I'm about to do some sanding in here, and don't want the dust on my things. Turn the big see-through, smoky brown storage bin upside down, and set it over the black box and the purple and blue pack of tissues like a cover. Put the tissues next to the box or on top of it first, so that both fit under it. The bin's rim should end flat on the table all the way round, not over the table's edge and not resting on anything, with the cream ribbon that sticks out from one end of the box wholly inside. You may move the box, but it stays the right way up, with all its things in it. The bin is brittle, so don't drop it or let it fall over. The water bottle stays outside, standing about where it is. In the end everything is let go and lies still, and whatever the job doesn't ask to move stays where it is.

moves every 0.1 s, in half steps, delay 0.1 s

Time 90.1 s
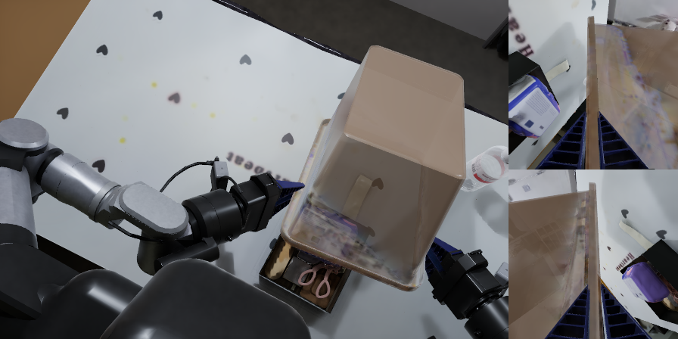C577 R567727271464545582479582446016e561693160 L516727292578547541522418553016e399689292

R468520469514508496490 L474526482513508494490
R468518471512508497490 L474522483513506494490
R472516473510508498490 L475520485509506496490
R482506484507506497490 L485510492505504497490
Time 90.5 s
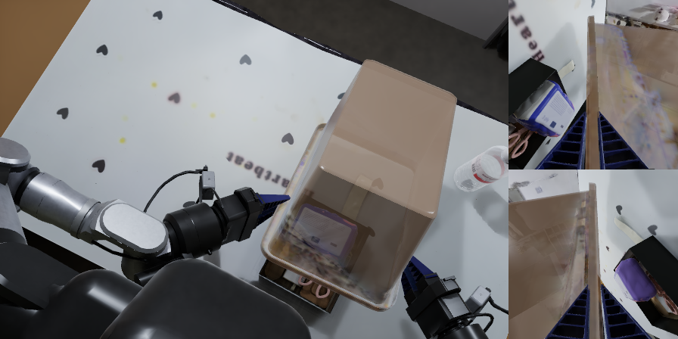C577 R560733264471538588479587455016e547697151 L510733288582541541521413545016e391691286

R486502489505504497490 L488506494505502497490
R486502489507504497490 L491506495507502497490
R488502488506504499490 L491506495505502497490
R489500492 L492504497505502497490
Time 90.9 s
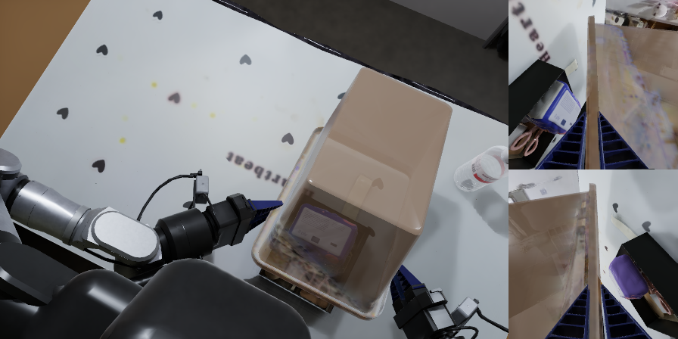C577 R557736261474536590480589458016e539698148 L507735286583538540521411541016e387691283

R491498495504502500490 L493502499
R493498494 L496500500504502500490
R493498494504502500490 L496500500
R491496495 L496500500505502497490e488504484
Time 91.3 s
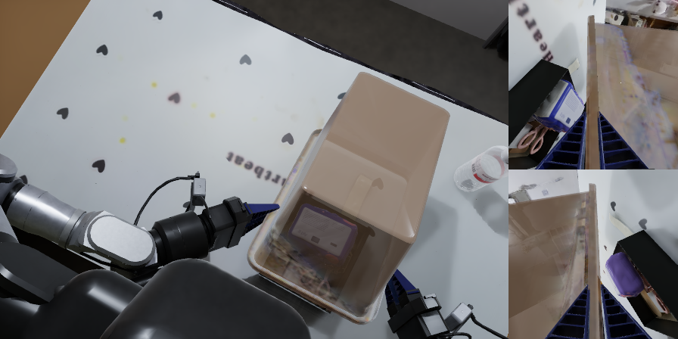C577 R555737259475535590480589460016e536698147 L505737285584537539521411540016e385692281

R491498495504502498490 L496502500e487506482
R496494500 L497500504
R499492503 L500496504
R502490504 L503492505
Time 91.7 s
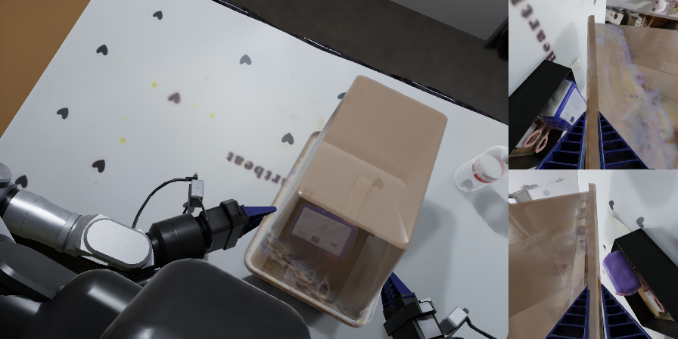C577 R554738258476534591480590461016e533698146 L504738284585536539521410538016e383692279

R502490504 L503492505
R502490504 L503494505
R502490504 L503494505
R501492502 L502494504
R499494503 L502496504
hold
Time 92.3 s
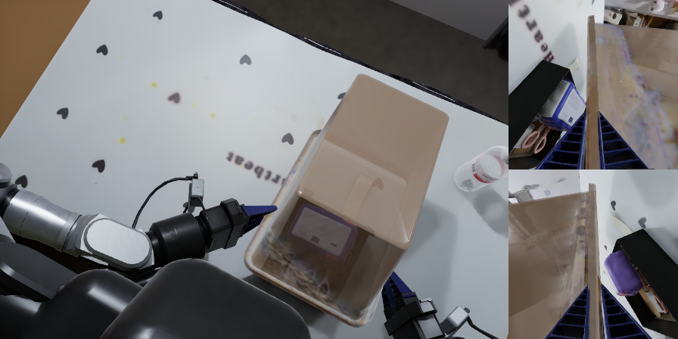C577 R554737258476534591480590462016e533699147 L505737284585535539520410538016e383692279

hold
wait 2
R497522495508500498490 L498524496507500497490
R494546492514500493490 L494546492513500494490
R492562488511500495490 L490564487511500495490
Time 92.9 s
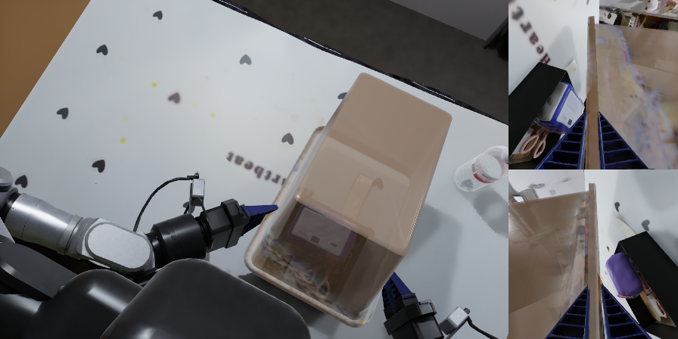C577 R554739258477529593482593466016e531700148 L505739284586531541518407533016e384694276

R494556492511500495490 L493558490511500495490
R497546493509500496490 L494546492509500496490
R497536495 L495538494
R498530496 L497532495503500501490
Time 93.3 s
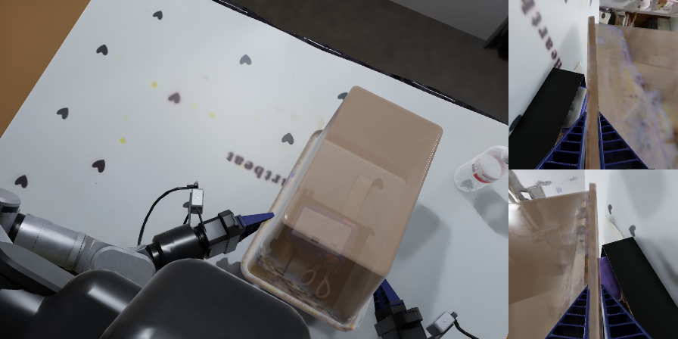C577 R553749256479523595486595474016e527705153 L504749283587524543514405526016e384700269

R499524498503500501490 L498526496e506512484
R498520501e513500505 L496522497
R498518501e516498501 L497518499
R497516499 L496516497500500500490
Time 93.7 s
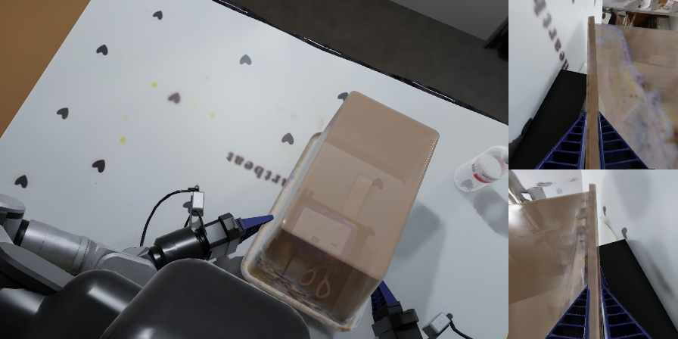C577 R553754256479522595486596475016e527706154 L504753282587524543514404525016e386702267

R497514499 L496516497
R497514499499498498490 L498516496
R497514499 L499514498
R497510499 L497510499
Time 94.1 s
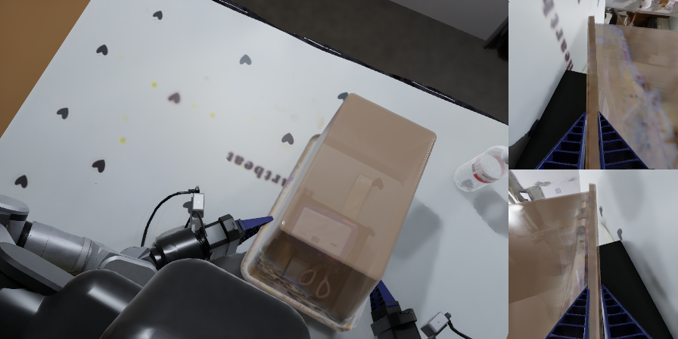C577 R553756256479522595487596475016e528706155 L504756282587523543513404525016e387703266

R497506499 L497504499
R497504499 L496504497
R497504499 L496504497
R497504499 L497504499
R497504499 L499504498
hold
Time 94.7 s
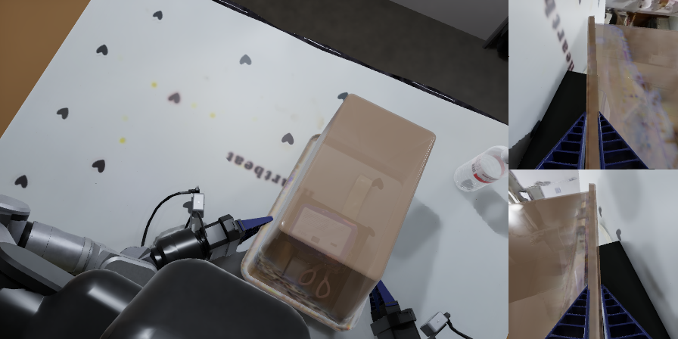C577 R553757256479522595487596475016e529706156 L503756282587523543513404525016e387703266

hold
R499518498490498502530 L499518498493502508531
R499532498478496504530 L499532498485502516531
R497536499475496503523 L500534500484504517523
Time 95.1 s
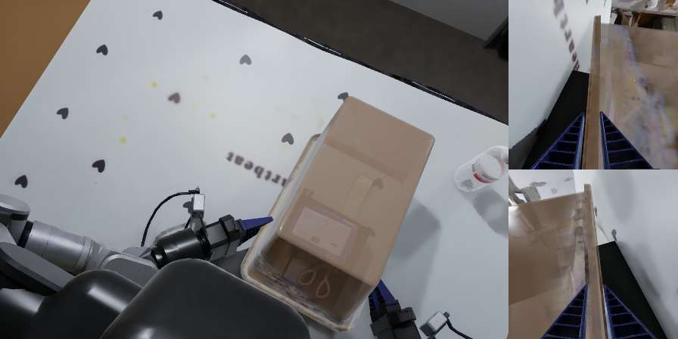C577 R553759255478527594485594470032e530706155 L503760282586529542518406528032e387703267

R496530500478496504500 L504526500483504515500
R496532500478494504500 L504524500485504516500
R498528501479494503500 L504522500484504514500
R504520498483496501500 L500516500489504510500
